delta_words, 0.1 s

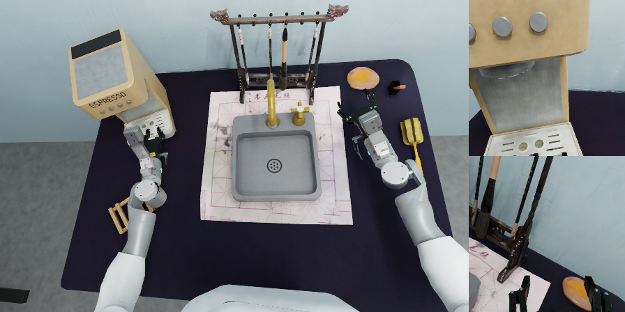R 252 732 432, -23 8 97, 90 -36 25, 72. L -412 774 392, -21 30 93, 98 4 21, 31. Camera 860, -15 93 34, 99 16 0

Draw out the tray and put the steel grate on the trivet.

L left 12 down 4 near 6 tipnear 1 ccw 2 tipright 1 close 6
